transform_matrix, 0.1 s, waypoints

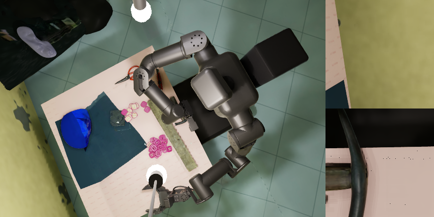R 168 -1 15, 1 -1 -100, 100 1 1, 55. L 591 328 201, 93 -27 -24, -28 -96 0, 108. Camera 340 80 1512, -6 -11 -99, -90 44 0
right matrix: -0.014 1.000 0.006 0.168 1.000 0.014 -0.005 -0.001 -0.005 0.006 -1.000 0.015; gripper: 0.055
left matrix: 0.227 -0.277 0.934 0.591 -0.064 -0.961 -0.270 0.328 0.972 0.001 -0.236 0.201; gripper: 0.108

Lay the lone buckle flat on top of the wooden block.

right matrix: -0.014 1.000 0.001 0.167 1.000 0.014 -0.001 -0.002 -0.001 0.001 -1.000 0.028; gripper: 0.070
